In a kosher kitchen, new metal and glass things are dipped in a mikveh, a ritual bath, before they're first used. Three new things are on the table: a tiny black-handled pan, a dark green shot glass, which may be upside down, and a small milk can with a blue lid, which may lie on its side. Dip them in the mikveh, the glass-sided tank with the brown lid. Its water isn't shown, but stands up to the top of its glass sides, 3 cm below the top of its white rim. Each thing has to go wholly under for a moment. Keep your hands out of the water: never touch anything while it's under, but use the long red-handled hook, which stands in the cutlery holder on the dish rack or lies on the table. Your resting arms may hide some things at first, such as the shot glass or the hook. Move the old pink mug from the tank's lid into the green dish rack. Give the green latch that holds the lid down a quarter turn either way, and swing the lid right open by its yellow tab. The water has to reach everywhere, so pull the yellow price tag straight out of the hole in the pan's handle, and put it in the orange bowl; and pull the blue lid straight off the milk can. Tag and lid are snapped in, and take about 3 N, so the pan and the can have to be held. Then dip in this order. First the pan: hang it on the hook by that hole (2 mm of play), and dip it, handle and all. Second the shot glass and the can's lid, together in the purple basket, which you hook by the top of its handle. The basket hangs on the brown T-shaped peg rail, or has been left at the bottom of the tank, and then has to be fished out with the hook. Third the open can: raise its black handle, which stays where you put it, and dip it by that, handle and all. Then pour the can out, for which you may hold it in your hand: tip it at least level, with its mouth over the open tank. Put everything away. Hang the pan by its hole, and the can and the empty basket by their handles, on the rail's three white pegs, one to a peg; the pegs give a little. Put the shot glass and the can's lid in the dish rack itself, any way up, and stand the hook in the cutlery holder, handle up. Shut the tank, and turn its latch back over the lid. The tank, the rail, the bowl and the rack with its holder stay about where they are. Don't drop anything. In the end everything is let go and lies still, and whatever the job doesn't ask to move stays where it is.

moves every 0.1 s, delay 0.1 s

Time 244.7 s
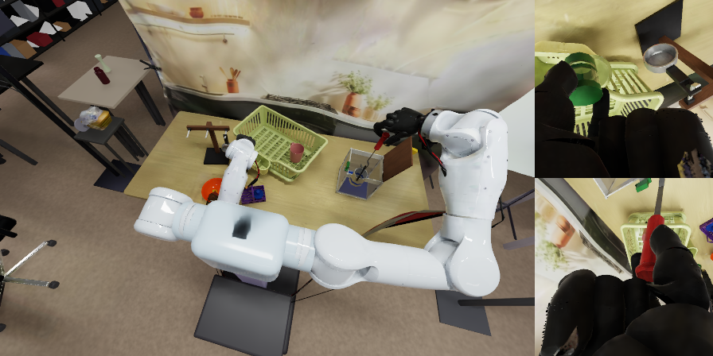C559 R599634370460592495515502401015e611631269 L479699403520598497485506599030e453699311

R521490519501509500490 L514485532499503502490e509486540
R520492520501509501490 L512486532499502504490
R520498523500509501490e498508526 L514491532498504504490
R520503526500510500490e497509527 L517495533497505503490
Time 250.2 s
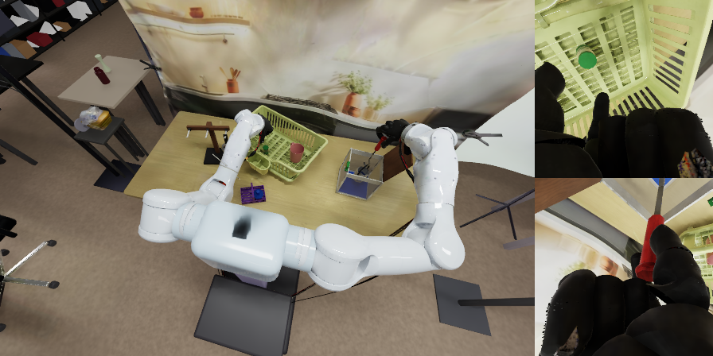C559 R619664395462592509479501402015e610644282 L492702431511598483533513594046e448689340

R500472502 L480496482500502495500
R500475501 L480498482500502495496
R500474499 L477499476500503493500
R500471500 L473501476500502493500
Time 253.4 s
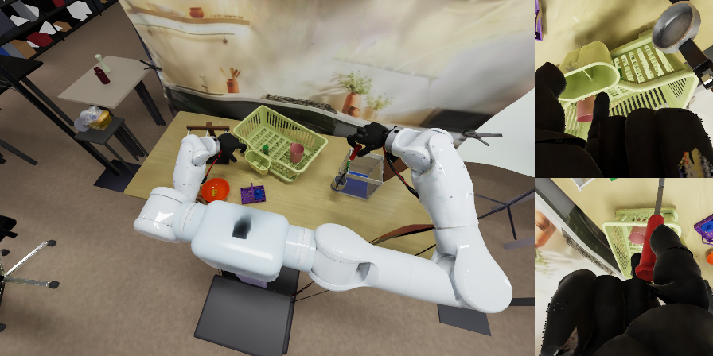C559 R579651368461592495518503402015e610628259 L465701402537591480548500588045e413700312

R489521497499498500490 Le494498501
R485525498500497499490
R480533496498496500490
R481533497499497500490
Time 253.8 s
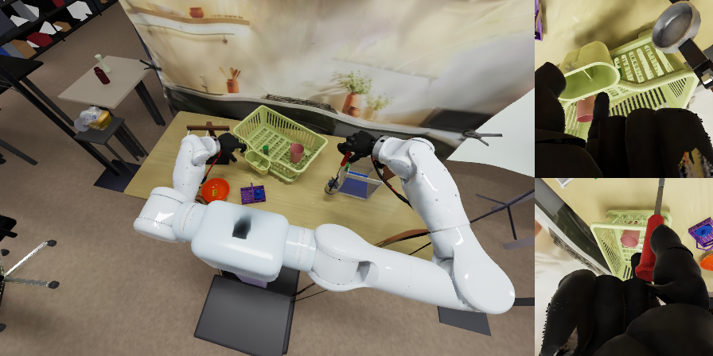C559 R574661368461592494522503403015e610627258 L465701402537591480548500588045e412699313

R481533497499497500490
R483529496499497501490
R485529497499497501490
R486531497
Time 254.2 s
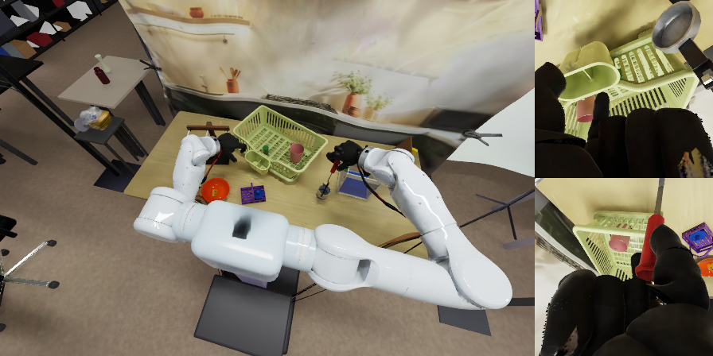C559 R567673368462592492526503403015e610629259 L465701402537591480548500588045e412699313

R489522497
R493519497499498500490
R495519500
R495517499
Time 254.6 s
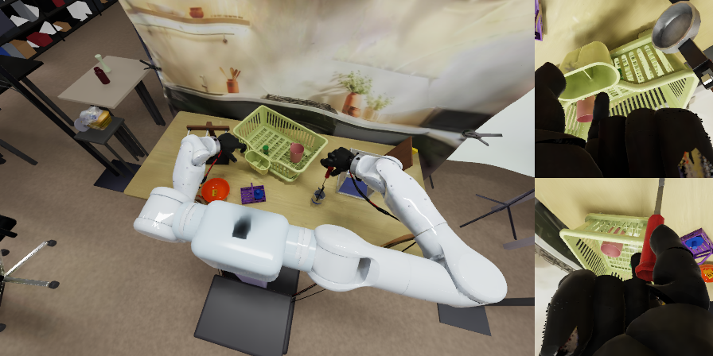C559 R563684367462592491528502404015e610631260 L465701402537591480548500588045e412699313

R497514499
R499513499
R499512499
R500507500
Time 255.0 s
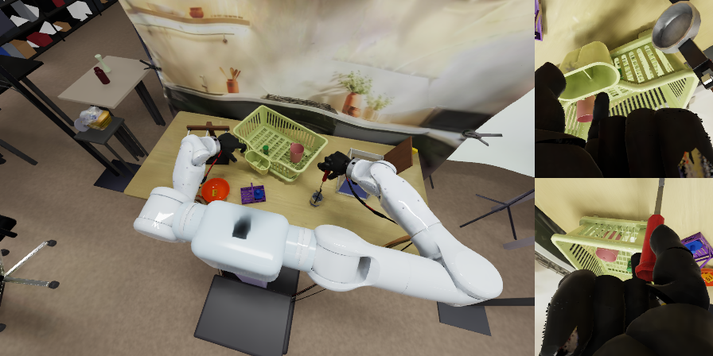C559 R562689367462592491528502404015e610632261 L465701402537591480548500588045e412699313

R500505500
R501507500
R501508499
R501507499
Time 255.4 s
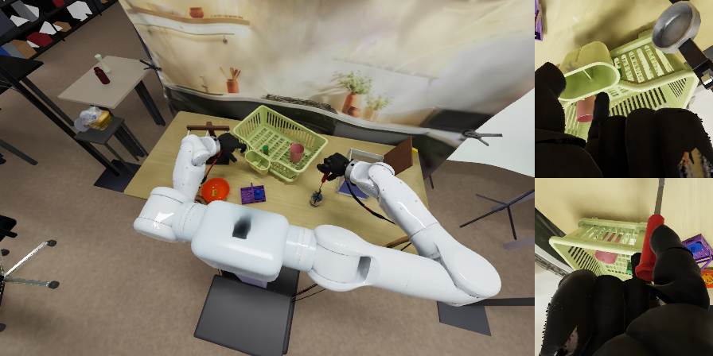C559 R562691367462592491528502404015e610633261 L465701402537591480548500588045e412699313

R501506500
R501505500
R500503500
hold
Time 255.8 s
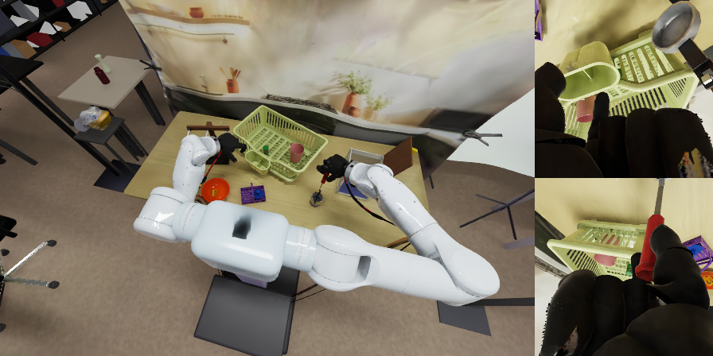C559 R562692367462592491528502404015e610633261 L465701402537591480548500588045e412699313

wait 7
R507501495
R513501491
R517501490499500500490
R517501490
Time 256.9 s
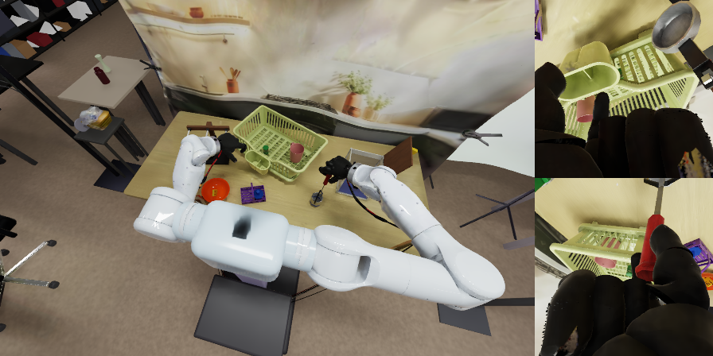C559 R566693364462592490529502404015e610630259 L465701402537591480548500588045e412699313

R515500491
R513501492
R507500495
R503500498
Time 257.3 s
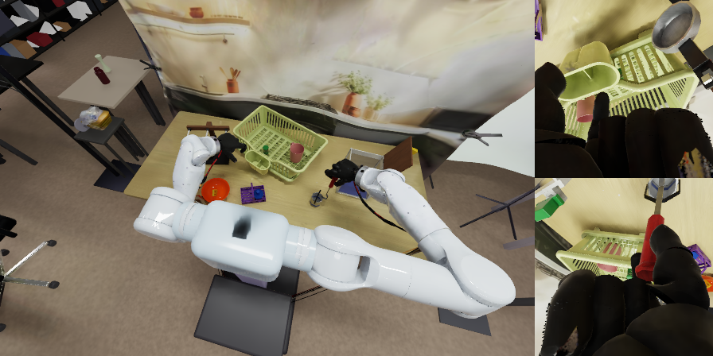C559 R571693362462592490528501404015e609626256 L465701402537591480548500588045e412699313

R501484499
R501469498
R489468506501498500490
R476477511501497500490
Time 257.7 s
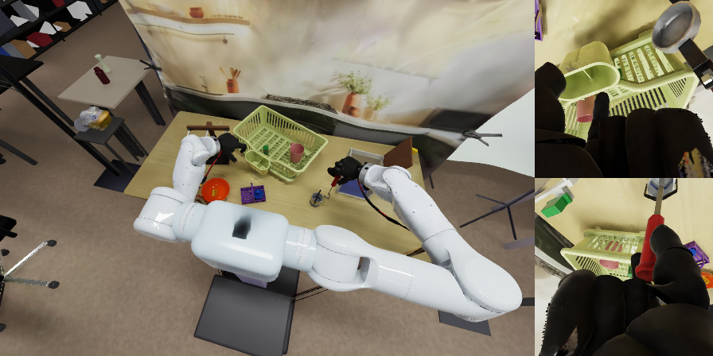C559 R571685362462592489528500404015e609625256 L465701402537591480548500588045e412699313

R476485509502497501490
R475488510
R470491513501498501490
R463489514501496501490
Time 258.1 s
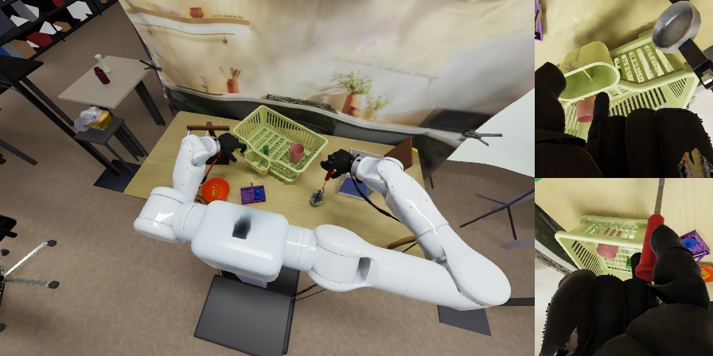C559 R560681366461592489531501405015e610631261 L465701402537591480548500588045e412699313

R477492509
R477491510
R472491513501499501490
R464489514502497502490
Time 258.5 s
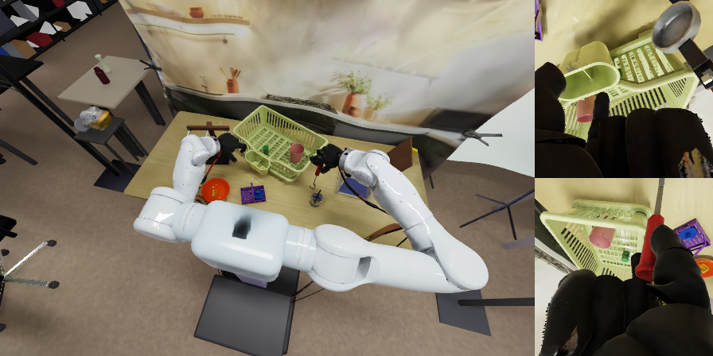C559 R551679370462592488532501405015e611639268 L465701402537591480548500588045e412699313

R477492509
R478493510e495521523
R473493514500499500490e491525532
R466490516
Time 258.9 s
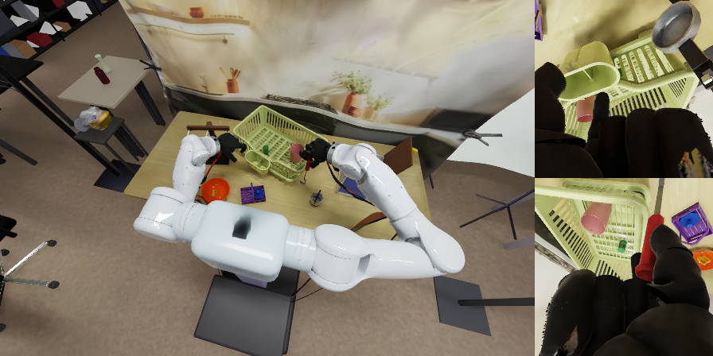C559 R539677376461591487534502406015e609648280 L465701402537591480548500588045e412699313

R480492511
R480493511
R475494516501500500490
R467492517
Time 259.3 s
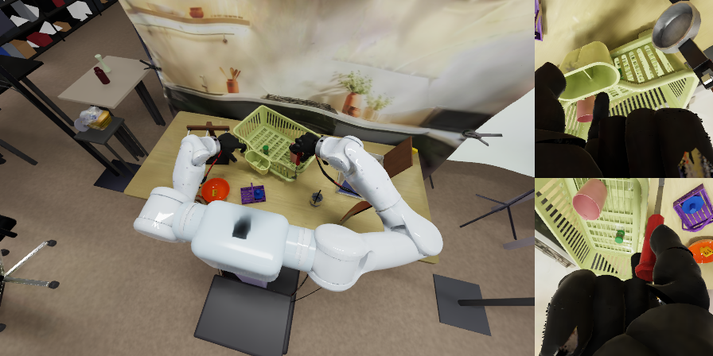C559 R531674380461591488534502406015e605654291 L465701402537591480548500588045e412699313

R480495511
R481494512
R476494517500501501490
R469492519
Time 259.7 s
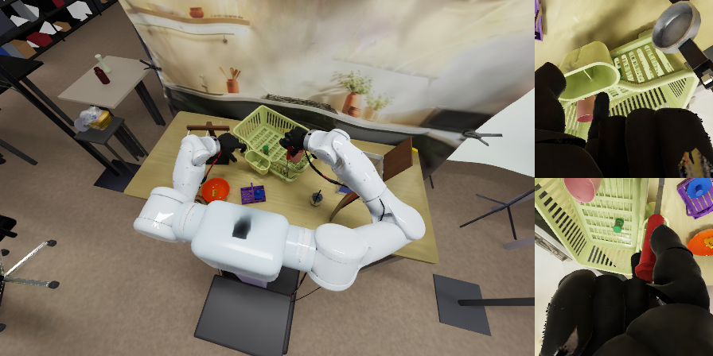C559 R519672387460591489534503406015e599657303 L465701402537591480548500588045e412699313

R481495512
R481494513501501500490e484505520
R476494518
R469492519
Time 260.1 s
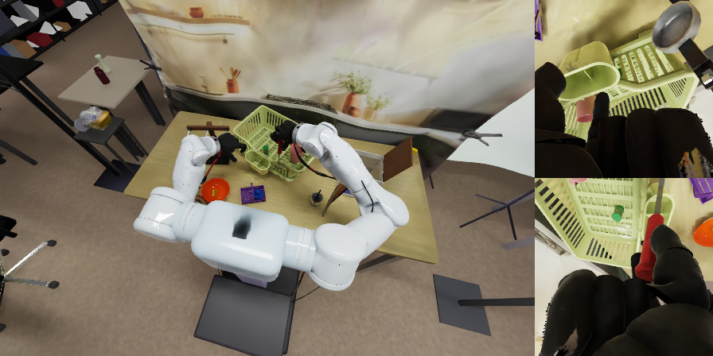C559 R511670393460591489533504406015e593659312 L465701402537591480548500588045e412699313

R482495513
R482496513501501501490
R476496518
R471496518500501501490
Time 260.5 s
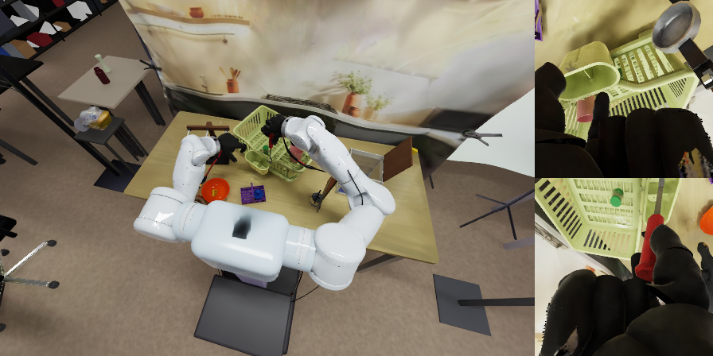C559 R502668399459591491532505405015e586660320 L465701402537591480548500588045e412699313

R486510510502501503490
R498525503504500505490
R506536496504500506490
R508537492504500506490
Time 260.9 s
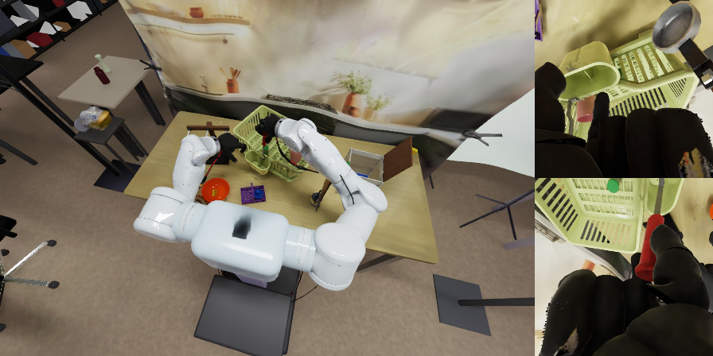C559 R497674403453588495530511405015e582663321 L465701402537591480548500588045e412699313

R507528493502500504490
R506527493502499505490e505518477
R507528495505499506490e506520472
R510534494504500506490
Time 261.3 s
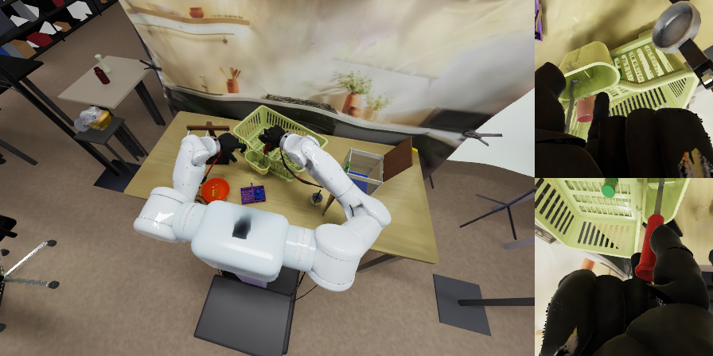C559 R500686402447585500530519406015e586670311 L465701402537591480548500588045e412699313

R508528494504500506490
R507521496502500505490
R506517495502500504490
R506513495503500504490
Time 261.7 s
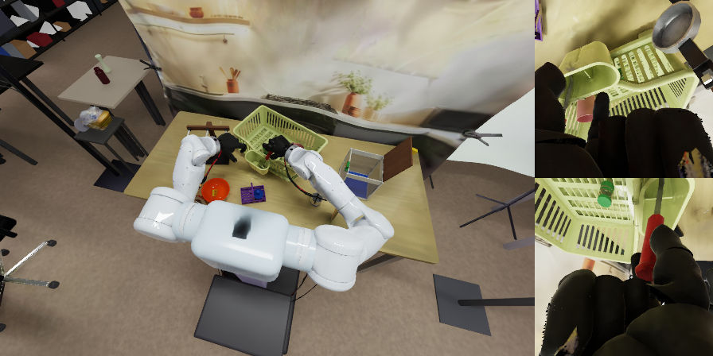C559 R503696400439579506528528408015e588676301 L465701402537591480548500588045e412699313

R506513495502500503490
R504509497
R504506497501500502490
R503505497502500503490
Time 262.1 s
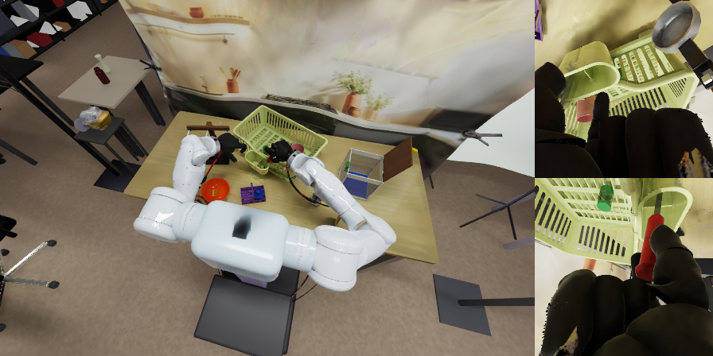C559 R504700398436577507527531409015e589677297 L465701402537591480548500588045e412699313

R505507497502500502490
R504506496502500502490
R504506496502500502490
R503504498
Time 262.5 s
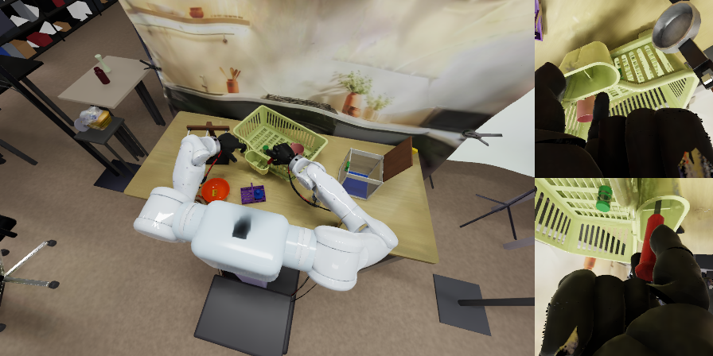C559 R505702397434575510526534409015e590677294 L465701402537591480548500588045e412699313

R502501499500500501532
R501499500500500501532
R501499500500500500519
hold
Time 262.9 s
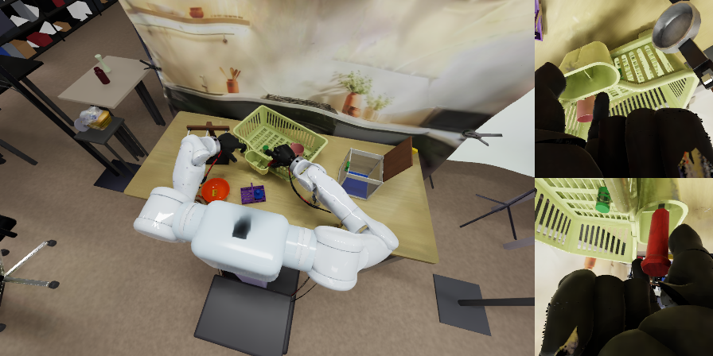C559 R506703397433574510525535410038e590678293 L465701402537591480548500588045e412699313

hold
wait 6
R507488497
R514476495
R515472494
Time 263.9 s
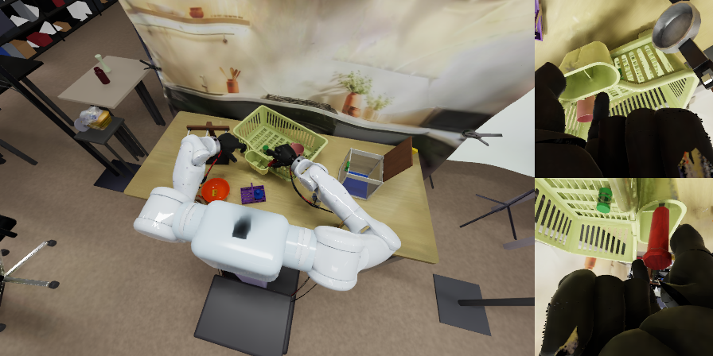C559 R509698395434574509525534409040e592676292 L465701402537591480548500588045e412699313

R512475491
R502489480499501500500
R493500470498502500500
R490506470497501501500
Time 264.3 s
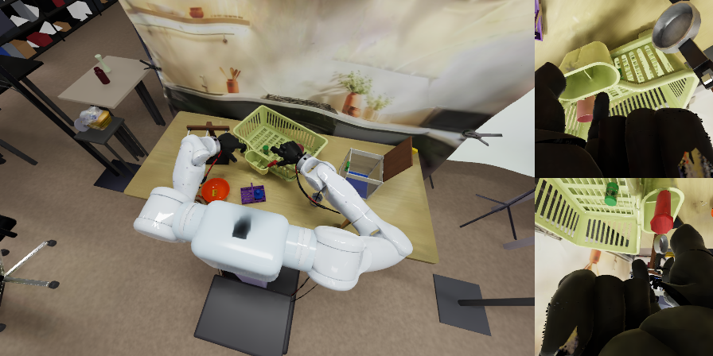C559 R511692388434574510523533409040e596672287 L465701402537591480548500588045e412699313

R488512474496502501500
R486519474495503500500
R484522473494502500500
R485527481494503501500
